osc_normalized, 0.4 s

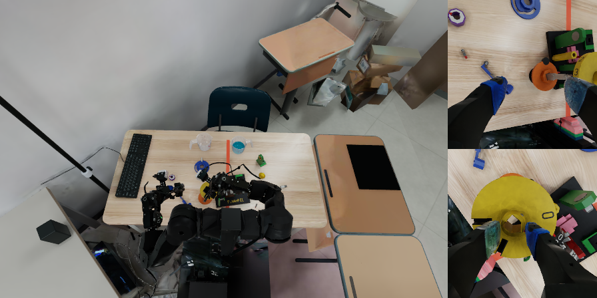R 224 91 182, 16 31 -94, 87 -49 -1, 24. L 221 242 211, 57 -34 -75, -1 -91 41, 55. Camera -172 31 1268, 50 0 -87, 3 -100 2

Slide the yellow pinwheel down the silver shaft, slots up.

[-0.015, 0.091, -0.026, 0.000, 0.000, 0.000, 1.00, 0.000, 0.000, 0.000, 0.000, 0.000, 0.000, -0.22]
